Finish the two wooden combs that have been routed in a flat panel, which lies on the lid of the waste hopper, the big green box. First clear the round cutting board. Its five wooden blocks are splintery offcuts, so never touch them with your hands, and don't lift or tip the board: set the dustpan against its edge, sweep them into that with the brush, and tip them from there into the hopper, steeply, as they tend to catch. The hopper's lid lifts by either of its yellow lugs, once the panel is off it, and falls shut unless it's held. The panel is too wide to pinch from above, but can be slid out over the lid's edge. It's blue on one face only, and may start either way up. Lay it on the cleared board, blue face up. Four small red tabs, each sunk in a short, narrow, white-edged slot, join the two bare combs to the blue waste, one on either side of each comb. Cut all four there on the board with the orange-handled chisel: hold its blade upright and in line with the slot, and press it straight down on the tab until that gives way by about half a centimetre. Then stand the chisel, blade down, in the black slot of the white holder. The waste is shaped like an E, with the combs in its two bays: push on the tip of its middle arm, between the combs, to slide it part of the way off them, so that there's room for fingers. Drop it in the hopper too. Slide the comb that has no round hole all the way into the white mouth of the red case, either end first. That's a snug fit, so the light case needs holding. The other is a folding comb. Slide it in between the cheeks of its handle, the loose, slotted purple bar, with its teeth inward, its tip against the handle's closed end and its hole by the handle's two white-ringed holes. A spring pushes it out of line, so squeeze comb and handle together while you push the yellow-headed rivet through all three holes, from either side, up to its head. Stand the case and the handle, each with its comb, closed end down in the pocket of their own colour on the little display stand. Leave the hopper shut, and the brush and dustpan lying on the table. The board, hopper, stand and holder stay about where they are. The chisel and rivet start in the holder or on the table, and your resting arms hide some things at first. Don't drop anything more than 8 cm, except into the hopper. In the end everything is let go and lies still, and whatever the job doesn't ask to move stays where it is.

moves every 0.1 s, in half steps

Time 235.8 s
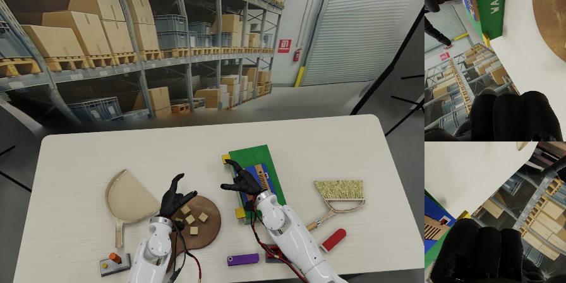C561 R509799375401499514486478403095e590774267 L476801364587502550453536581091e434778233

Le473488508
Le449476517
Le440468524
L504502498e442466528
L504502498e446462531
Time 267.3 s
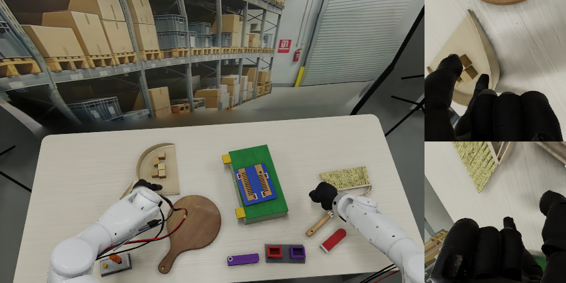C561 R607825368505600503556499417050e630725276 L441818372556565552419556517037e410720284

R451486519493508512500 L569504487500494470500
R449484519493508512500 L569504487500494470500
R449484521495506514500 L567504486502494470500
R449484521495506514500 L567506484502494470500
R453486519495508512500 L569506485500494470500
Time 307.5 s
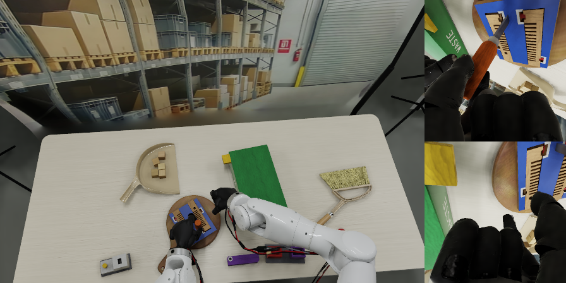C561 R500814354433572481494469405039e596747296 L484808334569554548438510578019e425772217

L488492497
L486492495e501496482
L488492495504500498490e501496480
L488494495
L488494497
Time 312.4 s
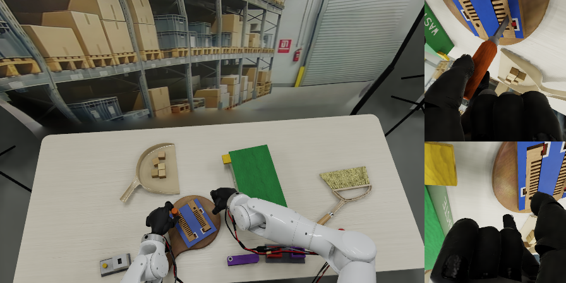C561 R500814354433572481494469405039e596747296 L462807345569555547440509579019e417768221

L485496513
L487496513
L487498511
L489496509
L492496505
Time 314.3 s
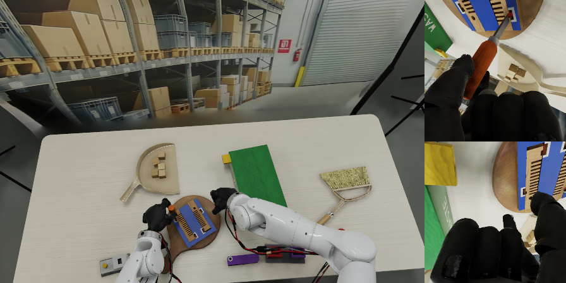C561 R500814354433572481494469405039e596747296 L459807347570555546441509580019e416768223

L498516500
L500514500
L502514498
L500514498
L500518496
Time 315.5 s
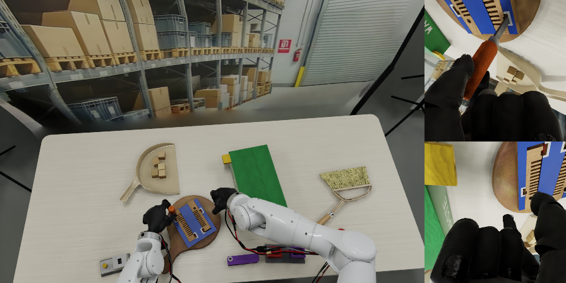C561 R500814354433572481494469405039e596747296 L459810348570554546441508580019e417768222

L500508496
L500506498
L500506498
R500500500500500500485 L500480498
R500500500500500500485 L500454498
L485442487500502500490
L469442478504506500490
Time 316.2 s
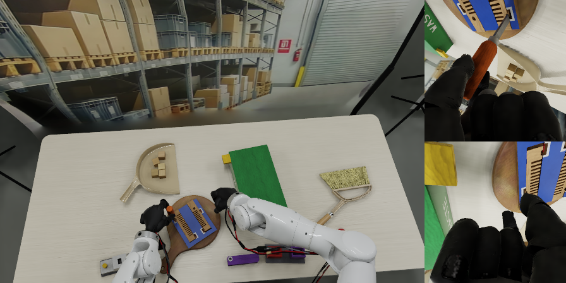C561 R500814354433572481494469405023e596747296 L458805346570555545441510580019e414766221

L454466467504506500490
L450480463504506500490
R484506503500500502500 L449488459502506500490
R466512506500502504500 L448486461502506500490
R456516505500500506500 L446486460502506502490
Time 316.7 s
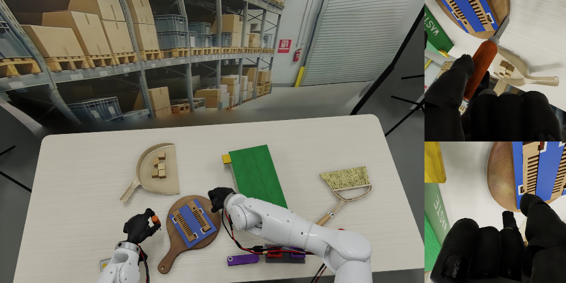C561 R496815354432571481494469405023e593749296 L444801335574554540447510584019e406754210

R456518505500500506500 L446486462502506502490
R458518505498502506500 L448486463504506500490
R456516505 L448488461504506500490
R458516505500500504500 L444492460502506500490
R458516505500500506500 L444490462502506500490
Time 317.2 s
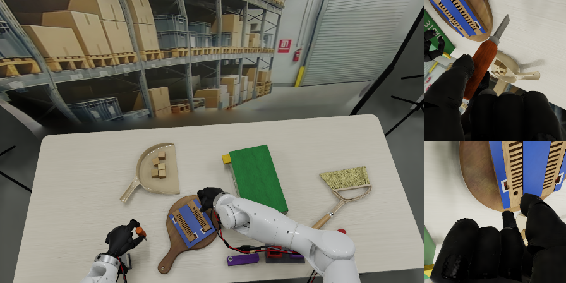C561 R486819356429568481494468405023e584752297 L433799325576553537452509587019e404744201

R458518505 L444490462502506502490
R457516507498502506500 L444490460500506502490
R456516505500500506500 L444490460500506500490
R458518505500500504500 L444490462502504500490
R458518505498500504500 L444492462502504500490
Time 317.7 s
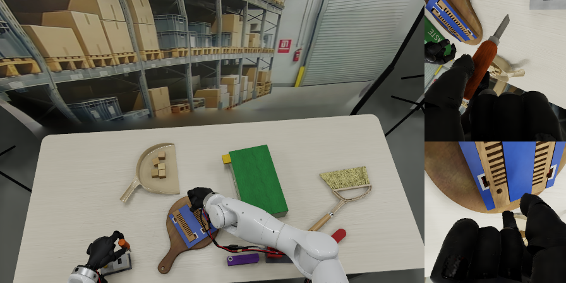C561 R476823358426565481496467406023e573754297 L420797314578553532457509590019e405738194

R460516505498502504500 L450490465502506500490
R474510504 L465492478
R476508500500500504500 L473500484
R476510504 L477506484502502500490
R476510502498500504500 L477508484
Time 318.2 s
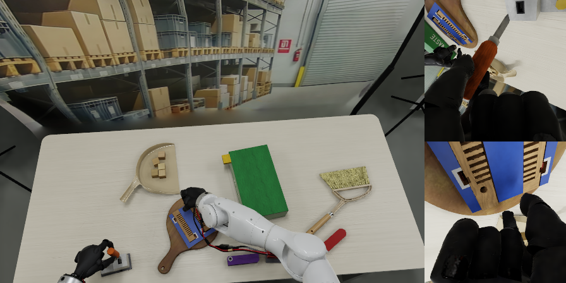C561 R468826359424562481496466406023e564755296 L411798307579553529461508592019e406736192

R482506501 L483504491502502500490
R486506503 L492504497
R486506501 L498504504
R484504501500502502500 L502502506
R486504501 L502500506
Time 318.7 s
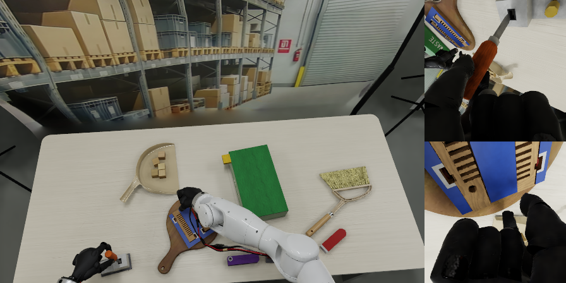C561 R464828360423561481496466406023e559755296 L410801306580553529461509592019e405737192

R484506501 L502502504
R486506501500500502500 L502502504
R490502501 L500498506
L500494506
L502492506
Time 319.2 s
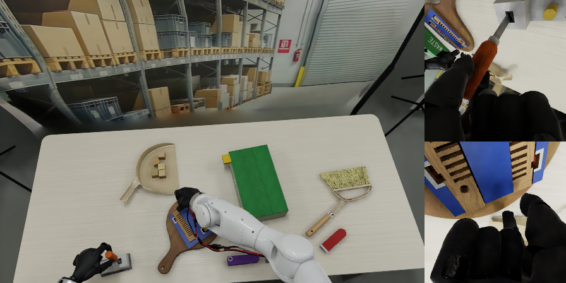C561 R462829360423561481496466406023e556755295 L409802305580553529461509592019e405737192

L502492506
L502492506
L502494504
L502496502
L502496502
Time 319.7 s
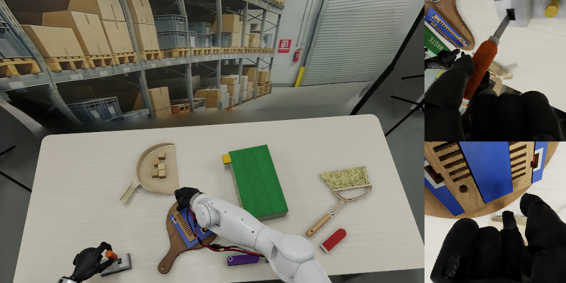C561 R462828360423561481496466406023e556755295 L410802306580553529461508592019e405737192

hold
hold
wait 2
R500506502490498501500 L500500502498502502490
R500512504480496501500 L502502502498502506490
R503520508488498499500 L502506502
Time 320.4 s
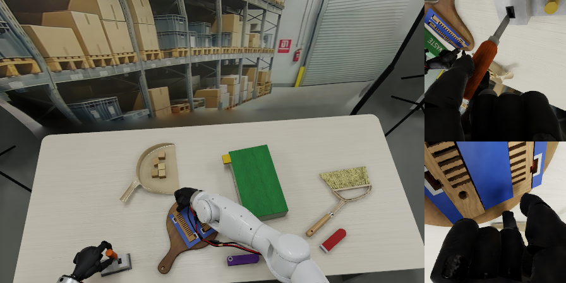C561 R462831360423558474498458409023e553754295 L410801307579555528462507592019e405737193

R504528506 L502510500
R509522493 L500514498
R513512481 L498514498
R520504477 L498514498
R524504472 L498514498
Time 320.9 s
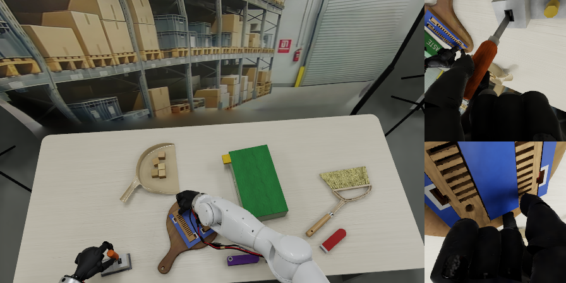C561 R464833357423558475498458409023e556756294 L410804307579555528462507592019e405738194

R526502470 L498520498
R524504468 L496528498
R522504471 L498528498
R520504475 L498524500
R517504481 L498518500
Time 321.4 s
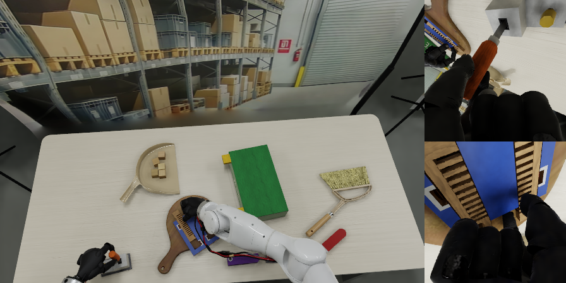C561 R468833350422558474498458409023e566759293 L410809307579555528462507592019e405740195

R513504489 L498512498
R511504491 L498510498
R511504489 L498512498
R513504487 L498514498
R513504487 L498514498
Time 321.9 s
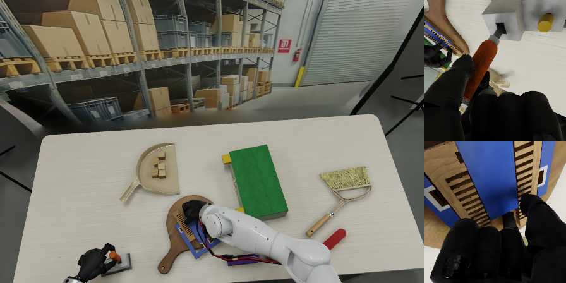C561 R470833347422558474499458409023e569760292 L410811307579555528462507592019e405741196

R513504487 L498514498
R511504493 L498510498
R506504496 L500506498
R504502500
R504502500
R504502500
R504502500
R504502500
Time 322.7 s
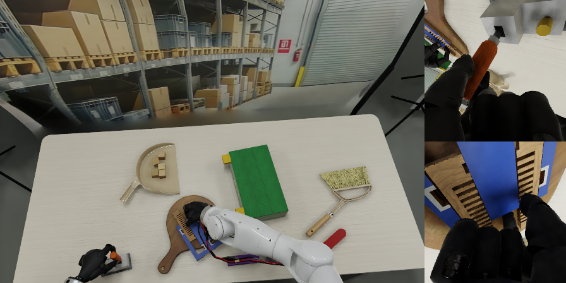C561 R471833346423558474498458409023e571760292 L410813307579555528462507592019e405742196

hold
hold
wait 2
R498482504 L498500500500500500525
R495464508 L498500500500500500525
R513452513506496494500 L500500500500500500516
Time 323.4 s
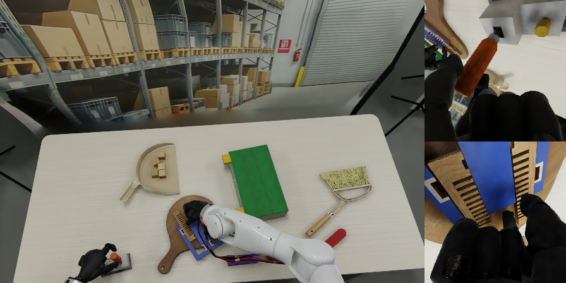C561 R472830346424559474498458409023e573759293 L410813306579555528462508592036e405742196

R537450514511490487500
R549464513513488483500 L498470500
R549476511513490483500 L494440498
R542486505511490485500 L494432500
R550484505511488483500 L516450503501512508500
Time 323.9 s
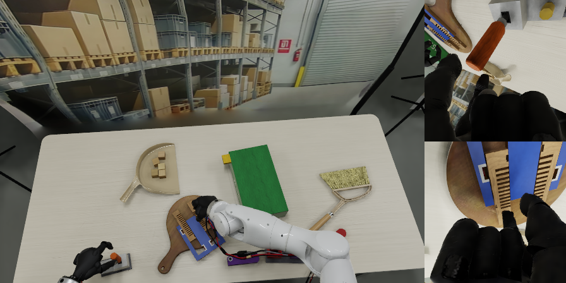C561 R483823348436572474502467405023e582752298 L409803306579556527463507593037e404738194

R560480508513488479500 L536462508503522514500
R565478510518486477500 L553486512505530518500
R564478508517486479500 L563508514505532522500
R566480506515486479500 L569518517505532520500
R568480506516486477500 L569516519505532520500
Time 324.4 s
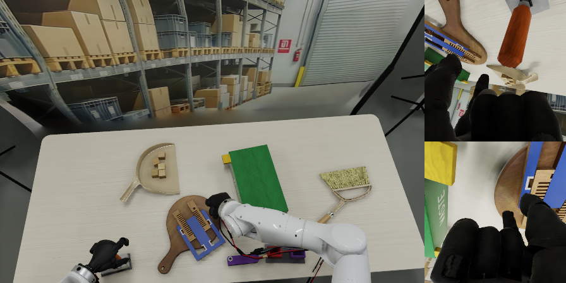C561 R500819349456587478508480402023e592742300 L423803309572569509488499599037e401736199

R566480506516486477500 L567518516505532520500
R566480506516486477500 L567516516505532520500
R568486504518486477500 L567518514505534520500
R568490502520486475500 L569520515505534518500
R556498498517490479500 L569522515505532518500
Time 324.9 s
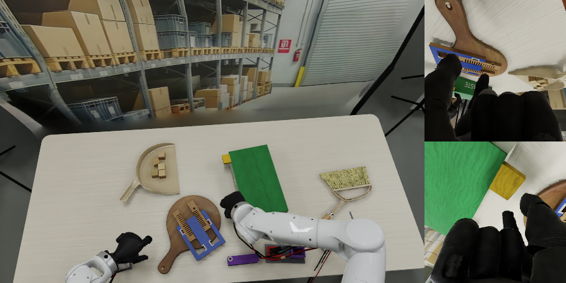C561 R517816351477597489517493402023e600733301 L439809313557582493517496598037e395736211

R544500497515492485500e521492491 L569524513505532518500
R532502496511494489500e517498491 L567526512505534516500
R522504495507498492500 L567526512505534514500
R512504497504498494500 L565528512503530514500
R508500499 L563530512503530512500
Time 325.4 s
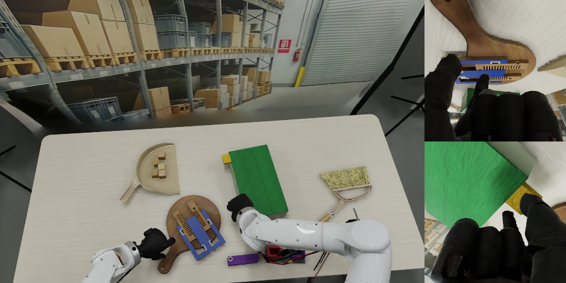C561 R524817350486599496521499402023e603732300 L456817315540590482546497589037e397745223

R504498500 L563530512505530512500
L561530512505530512500
L538516506502518506500
L530516508502514506500
L534522506501518508500
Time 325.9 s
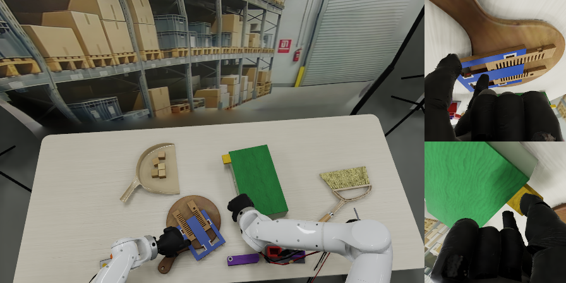C561 R524816350486599497521499402023e603732300 L467823317528593478564500577037e402755231

L540520505502518506500
L520510505502510504500e502502526
L516510503502508504500e496496524
L516512503502510506500
L520510501500510504500
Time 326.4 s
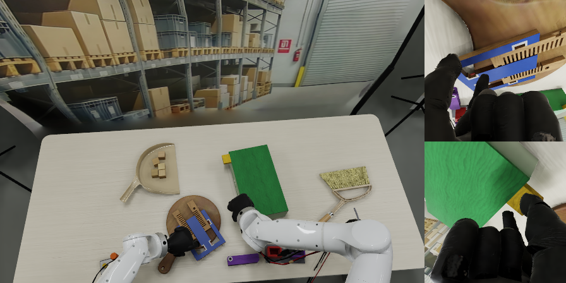C561 R524816350486599497521499402023e603732300 L473826318521595476571502570037e405757237

L516508503500508504500
L512508503502506504500
L512508501502506502500e497492520
L512508501500506502500e494490524
L508508503500506504500
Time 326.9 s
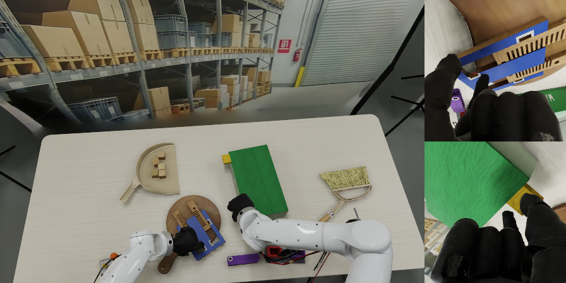C561 R524816350486599497521499402023e603732300 L477828318517596476575503566037e405758241

L504504502
L502502500
hold
hold
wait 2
R500500500502498500530 L498502500500500500483
